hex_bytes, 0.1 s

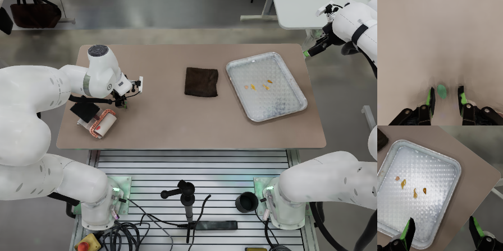R 494 738 680, -29 90 32, 74 0 67, 87. L -314 952 558, 0 100 -1, 11 -1 -99, 40. Camera 971, -1 91 42, 100 1 0

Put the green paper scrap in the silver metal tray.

8008008008008008000008007F67F97FD7F67FE8C1
